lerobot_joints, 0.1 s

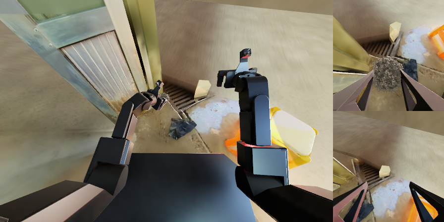R joints -13 10 -1 -105 -3 1 59, 617 -265 426, 86 -7 -51, -1 -99 12, 99. L joints 14 -2 -7 80 6 -36 -44, 594 54 271, 57 -52 -64, -68 -73 0, 57. Torso joints 309. Base. Camera 216 25 790, 49 1 -87, 1 -100 0
{"right_j1.pos": -12.6, "right_j2.pos": 9.7, "right_j3.pos": -1.3, "right_j4.pos": -105.2, "right_j5.pos": -3.4, "right_j6.pos": 1.3, "right_j7.pos": 58.6, "right_grip.pos": 99, "left_j1.pos": 13.7, "left_j2.pos": -2.1, "left_j3.pos": -7.4, "left_j4.pos": 80.1, "left_j5.pos": 5.9, "left_j6.pos": -35.8, "left_j7.pos": -43.8, "left_grip.pos": 57, "t1.pos": 309.5, "forward.pos": 0.0, "left.pos": 0.0, "turn_left.pos": 0.0}

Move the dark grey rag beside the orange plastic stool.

{"right_j1.pos": -12.6, "right_j2.pos": 9.7, "right_j3.pos": -0.6, "right_j4.pos": -104.5, "right_j5.pos": -4.4, "right_j6.pos": 0.6, "right_j7.pos": 58.6, "right_grip.pos": 99, "left_j1.pos": 13.7, "left_j2.pos": -2.1, "left_j3.pos": -7.4, "left_j4.pos": 80.1, "left_j5.pos": 5.9, "left_j6.pos": -35.8, "left_j7.pos": -43.8, "left_grip.pos": 50, "t1.pos": 309.5, "forward.pos": -0.1, "left.pos": -0.2, "turn_left.pos": 0.0}
